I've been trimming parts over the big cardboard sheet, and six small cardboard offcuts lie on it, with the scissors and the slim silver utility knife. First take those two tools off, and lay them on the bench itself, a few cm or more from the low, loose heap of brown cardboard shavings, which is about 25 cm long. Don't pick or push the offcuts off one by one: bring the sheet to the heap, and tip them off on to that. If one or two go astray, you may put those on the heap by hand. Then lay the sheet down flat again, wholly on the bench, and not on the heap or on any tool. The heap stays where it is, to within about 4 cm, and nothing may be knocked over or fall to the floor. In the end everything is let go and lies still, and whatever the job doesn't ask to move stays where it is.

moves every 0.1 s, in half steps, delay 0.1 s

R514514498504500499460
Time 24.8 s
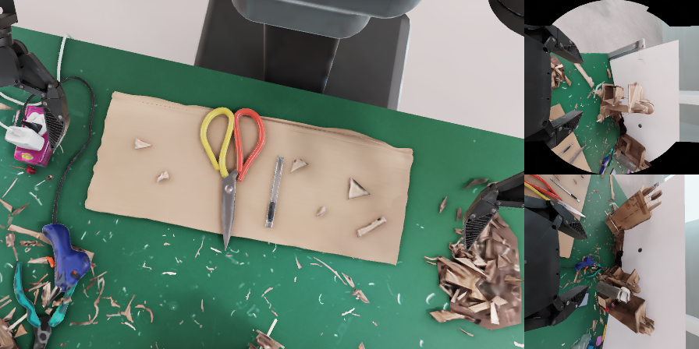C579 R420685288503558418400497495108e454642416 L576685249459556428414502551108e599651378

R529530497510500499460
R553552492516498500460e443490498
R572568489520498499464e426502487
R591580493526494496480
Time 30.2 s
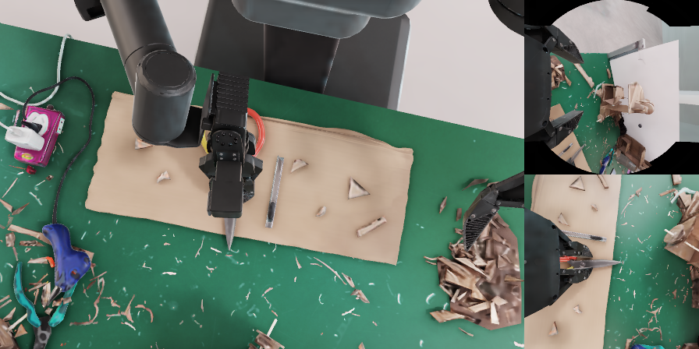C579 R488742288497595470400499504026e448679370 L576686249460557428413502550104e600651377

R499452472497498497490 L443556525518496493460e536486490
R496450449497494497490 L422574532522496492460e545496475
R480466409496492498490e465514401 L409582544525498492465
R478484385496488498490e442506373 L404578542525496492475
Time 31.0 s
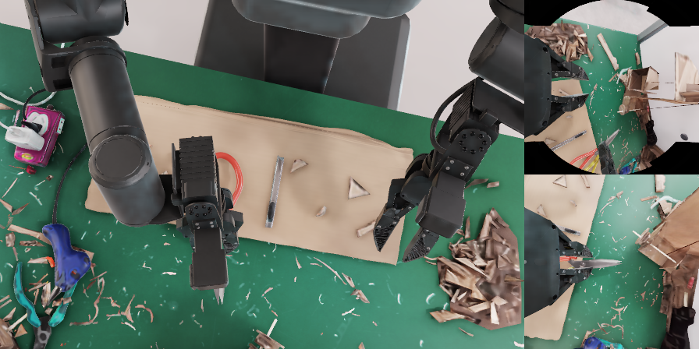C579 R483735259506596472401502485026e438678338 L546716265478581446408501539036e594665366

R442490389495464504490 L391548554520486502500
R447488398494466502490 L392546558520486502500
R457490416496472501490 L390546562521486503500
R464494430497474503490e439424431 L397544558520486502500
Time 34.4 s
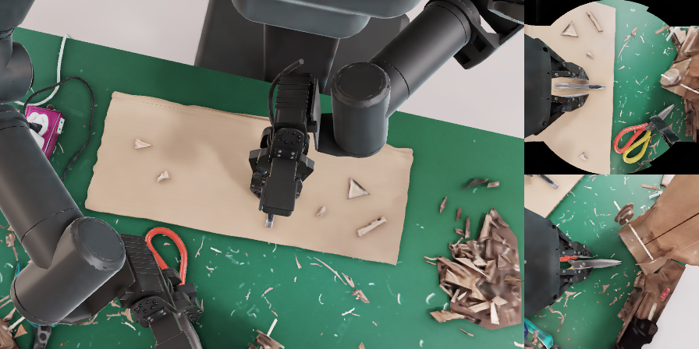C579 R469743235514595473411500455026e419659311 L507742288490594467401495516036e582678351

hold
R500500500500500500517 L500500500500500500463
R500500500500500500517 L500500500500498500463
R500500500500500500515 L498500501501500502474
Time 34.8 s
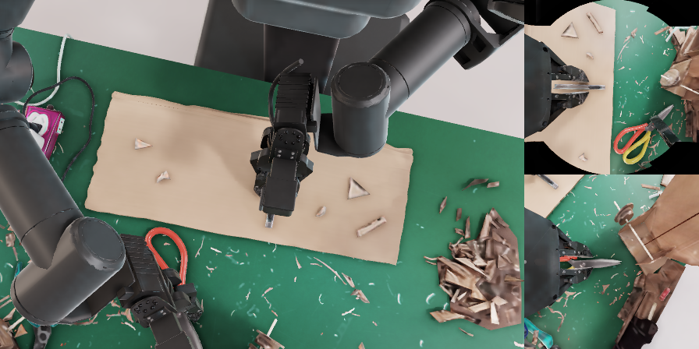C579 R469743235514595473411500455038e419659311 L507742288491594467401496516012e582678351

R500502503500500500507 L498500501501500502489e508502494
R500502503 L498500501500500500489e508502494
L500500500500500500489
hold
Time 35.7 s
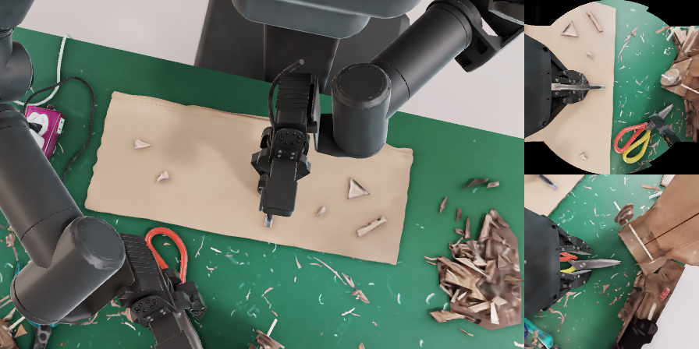C579 R469743235514595473411500455042e419659312 L507742288490594468401495516012e583678350

R502486499 L500480494
R502472499 L502460490
R505454503498498501500 L517462449497490500490
R509440508497496500500 L534476413497480500490
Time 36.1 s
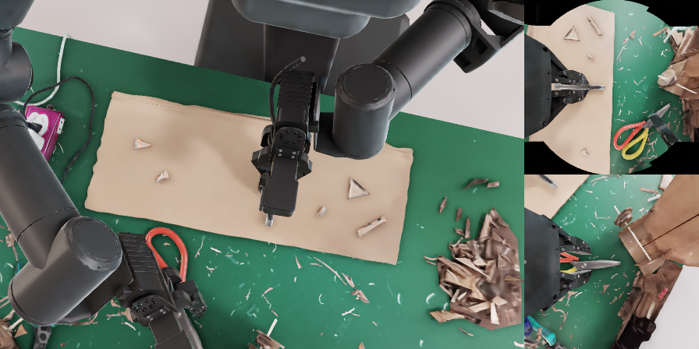C579 R470738236513595473411499455042e417658313 L508737285491594468401495514012e582679348

R527458532492482494500e463480518 L549488390497476500490e494518447
R541482554487472490500e446478538 L552496385497476500490e502518435
R545498575488466492500 L555500377495466497490
R552502579488466492500 L551498378496456498490
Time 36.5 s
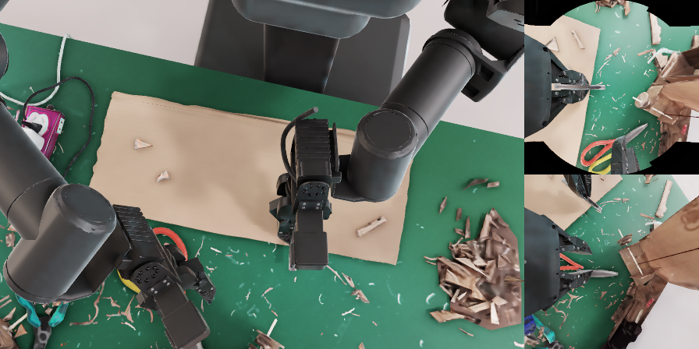C579 R478731244524592468420501440042e410655318 L518736263498594466400496495012e578682339

R549504574488470492500 L540498393498456501490
R546506569491472492500 L536498401500456500490e460510447
R533516554495480494500 L526506425500466500490e480506452
R525524542497488497500 L519512445497478500490e502504456
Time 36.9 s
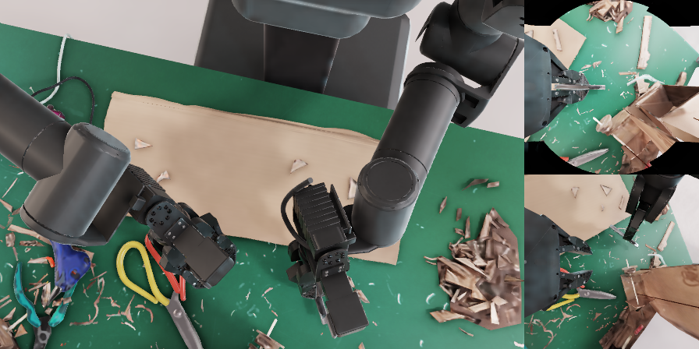C579 R487733257536587467433499426042e405654326 L526737243508594467407495464012e572684330

R515530527 L511522472499490498490
R511532519 L502526490
R503526510 L500522500e528498481
R505518509e506514510 L500516500e537498476
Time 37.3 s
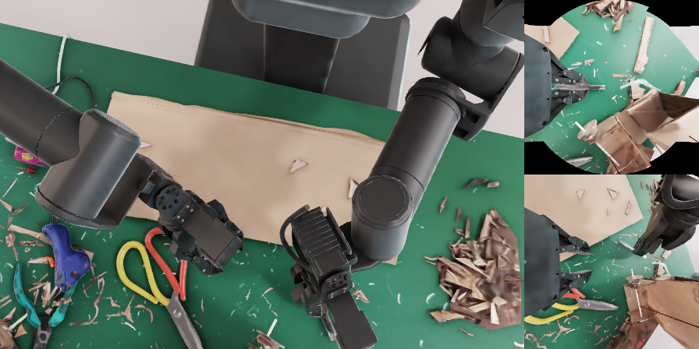C579 R488738261536587467434499425042e405655328 L527742241509594467408495461012e574684326

R504510502e506512508 L500506497
R505504503
hold
hold
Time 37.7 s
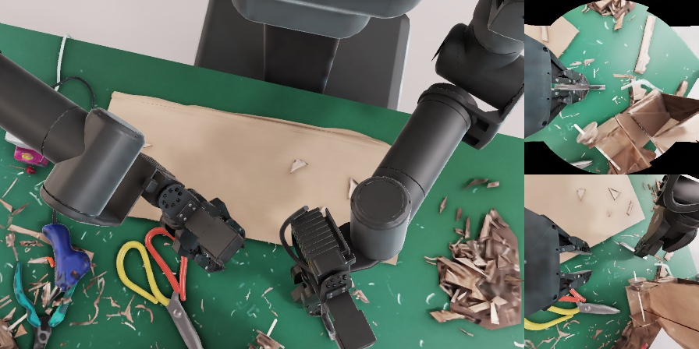C579 R489739261536587467434499425042e406656329 L527742240510594467408496461012e577684324

hold
R502500499500500500460 L500500500500500500533
R500500500500500500460 L500500500500500500533
R500500500500500500469 L500500500500500500527
R500500500500500500488 L500500500500500500510
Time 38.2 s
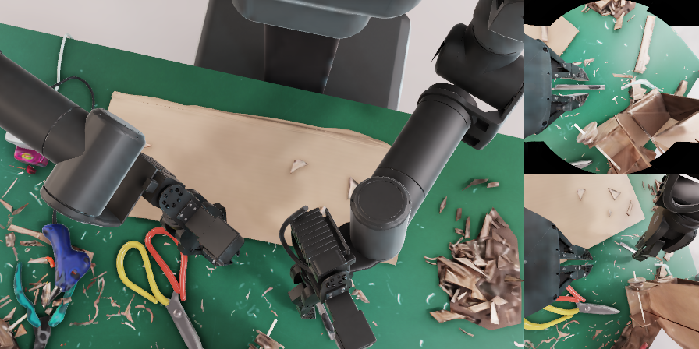C579 R489739261537587467434499425000e406656329 L527742240510594467408496461042e577684324

hold
hold
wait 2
L500478503
L501456504
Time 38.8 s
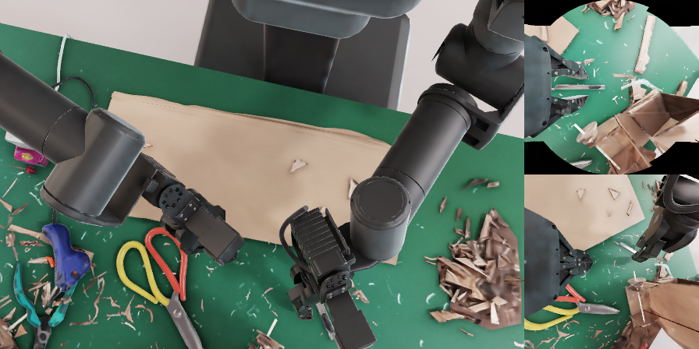C579 R489739261537587467434499425000e405656329 L526739241510594467408496462043e577683329

R488502505 L503452537495502512500e486496570
R475504511 L510460573494500526500
R466506516 L521480605492502531500
R467504517500500497500 L519490618489502536500
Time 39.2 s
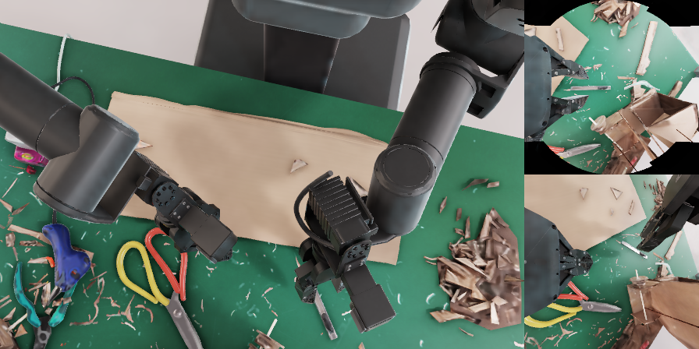C579 R485740262537587467434499425000e403654331 L526731252493592461409477464043e583678343

R475504514 L525500631490502535500e631402635
R479504510 L526500633491502536500e628374622
R492502506 L522500634491504536500
R497500503 L526502635492504533500
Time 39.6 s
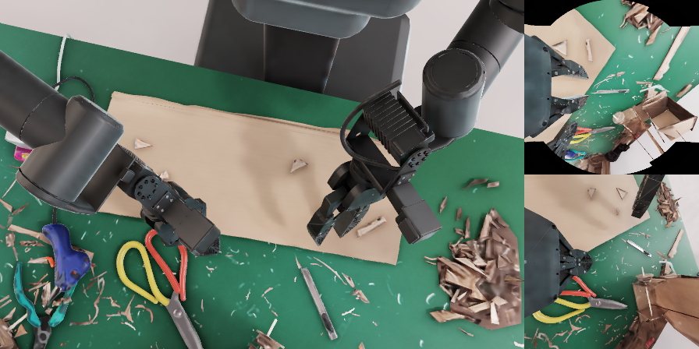C579 R481740264537587467434500425000e400651334 L528729275466580452420448470043e604658367

L526502635493504532500
L524504637494504534500
L526504635493502535500
L528506634493502535500e502414533
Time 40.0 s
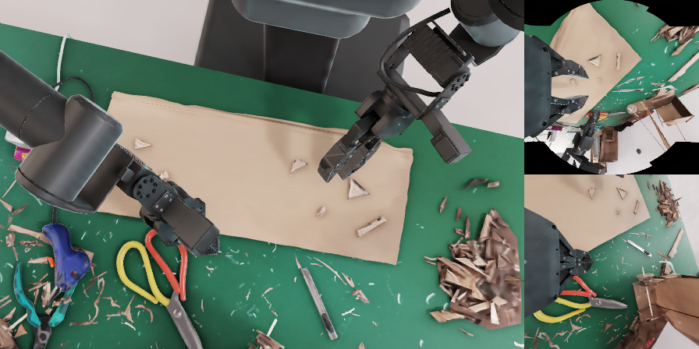C579 R481740264538587467434500425000e400651334 L531727303441559445441422480043e613632380

L526506633493504535500
L527504627492504533500
L521506627492504533500
L514506627490504537500
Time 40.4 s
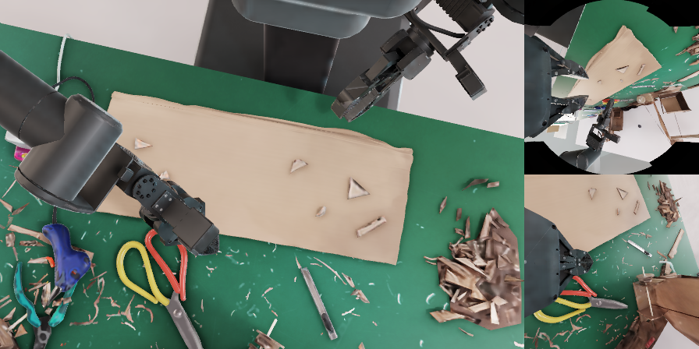C579 R481740264538587467434500425000e400651334 L535725329425534443466407489043e610629383

L489532604490502540500
L464556578490502540500
L446564535490502535500
L441570511491502526500
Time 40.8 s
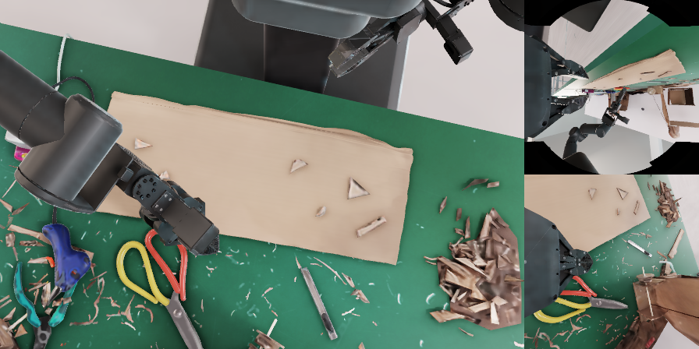C579 R481740264538587467434500425000e400651334 L530733343419510443490401496043e601641382

L445556497493502519500
L454546492496502511500
L469530492e481544469
L478518493e496526477
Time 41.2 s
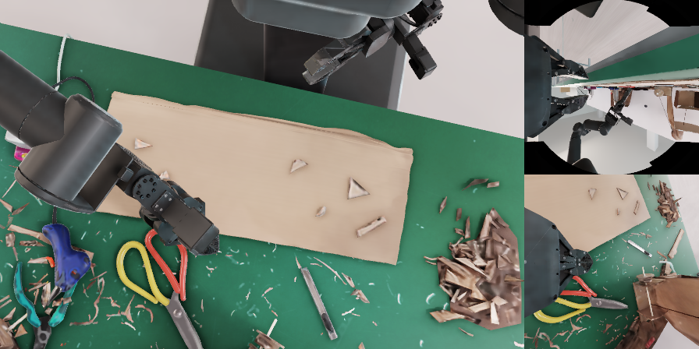C579 R481740264538587467434500425000e400651334 L521742341418500442500400500043e592657377

L487506500
L496502501
hold
hold
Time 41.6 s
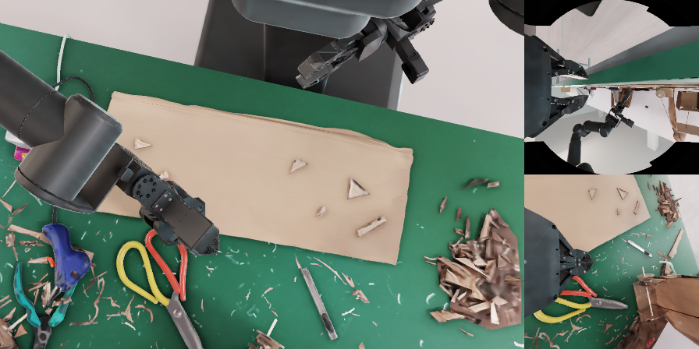C579 R481740264538587467434500425000e400651334 L519743342418500443500400500043e591659374

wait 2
R500506503
R500510503
R498514504500500503500
R500510503
R503508503
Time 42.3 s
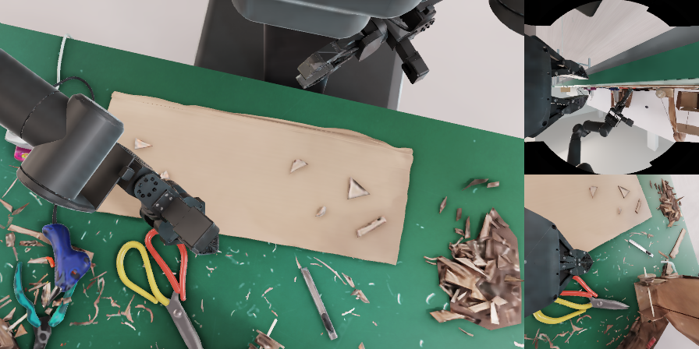C579 R481742265537587467434499425000e400652334 L519743342418500443500400500043e591660374

R500508500
R500508500
R503508500
R503510500
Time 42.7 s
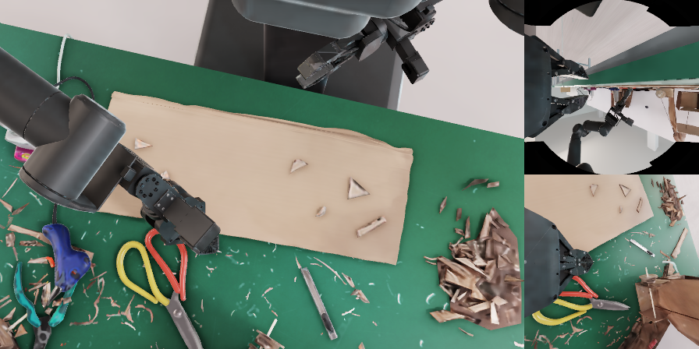C579 R481743264537587466434499425000e401652334 L519743342418500443500400500043e591660374

R500500500
R500500500
hold
hold
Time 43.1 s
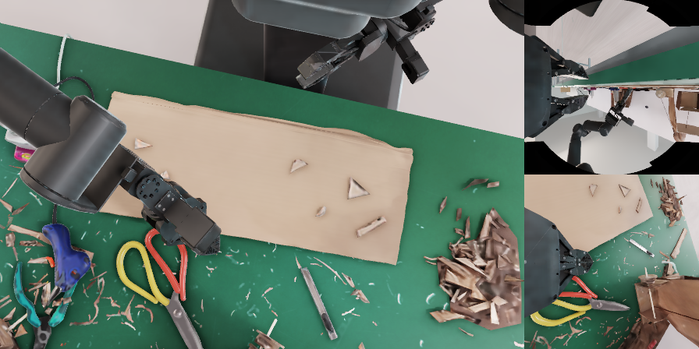C579 R481743264537587467434499425000e401652334 L519743342418500443500400500043e591660374

R502500509
R504498517
R517500541
R524502559
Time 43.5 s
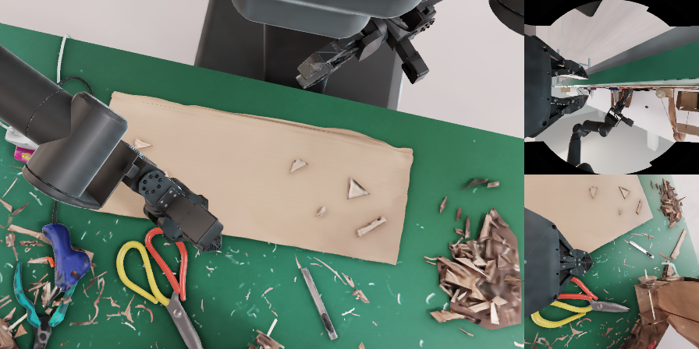C579 R483742267536587466434498425000e401653336 L519743342418500443500400500043e591660374

R531504573
R531504573
R531504573
R531504573e505514540
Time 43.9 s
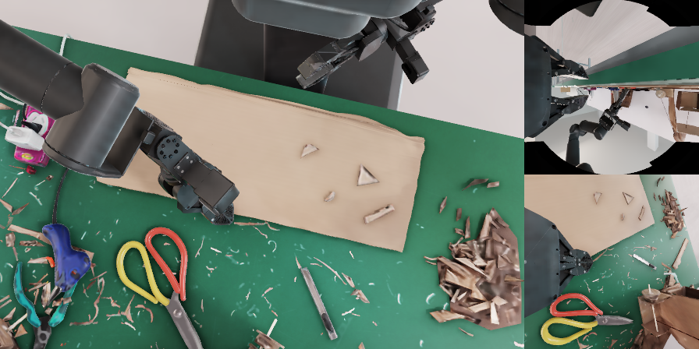C579 R489742280536586465434498425000e401654341 L519743342418500443500400500043e591660374

R530504572e507514542
R532502572
R526500549
R516500531
